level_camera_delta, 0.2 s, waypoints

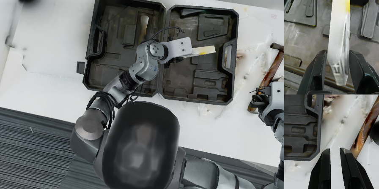R 350 648 57, 2 83 56, 100 1 -5, 11. L 129 707 213, 69 71 18, 15 10 -98, 29. Camera 797, -1 99 10, 100 1 0

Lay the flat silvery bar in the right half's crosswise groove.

R500500500500500500499 L519507473495510505471
